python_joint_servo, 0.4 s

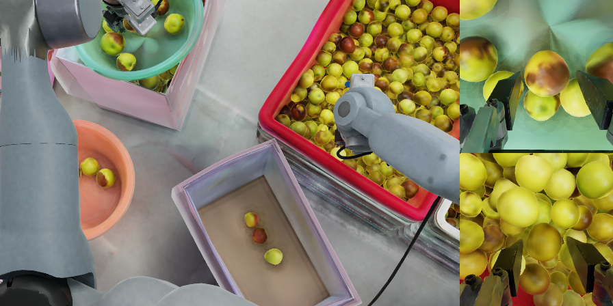R joints 22 76 -99 75 145 -32 45, 503 -87 178, 12 -12 -99, 33 -93 15, 44. L joints 142 62 -29 -60 -46 -20 26, 548 463 215, 11 5 -99, -94 34 -9, 51. Camera 105 27 1444, 21 10 -97, 42 -91 0
right.servo_j([0.391, 1.332, -1.721, 1.317, 2.529, -0.555, 0.789])
right.gripper.move(0.044)
left.servo_j([2.479, 1.088, -0.511, -1.051, -0.807, -0.354, 0.445])
left.gripper.move(0.051)

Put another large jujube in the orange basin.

right.servo_j([0.380, 1.337, -1.723, 1.302, 2.524, -0.550, 0.782])
right.gripper.move(0.031)
left.servo_j([2.501, 1.091, -0.517, -1.028, -0.813, -0.358, 0.446])
left.gripper.move(0.037)
